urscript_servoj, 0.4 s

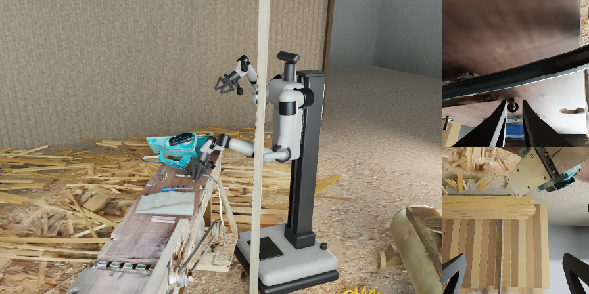R joints 40 70 119 -142 15 -69 -81, 282 -252 372, 80 0 -60, -1 100 -2, 89. L joints 0 6 -23 -112 -111 -33 -88, 519 79 16, 45 27 -85, -58 81 -5, 15. Camera 982 1775 818, -31 -89 -34, -94 33 0
servoj([0.7019, 1.2263, 2.0756, -2.4786, 0.2641, -1.2113, -1.4072]) # right
rq_move(2) # right
servoj([-0.0011, 0.1131, -0.3998, -1.9499, -1.9436, -0.5839, -1.5345]) # left
rq_move(212) # left

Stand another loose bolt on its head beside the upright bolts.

servoj([0.0004, 0.1118, -0.4000, -1.9478, -1.9425, -0.5754, -1.5257]) # left
rq_move(211) # left
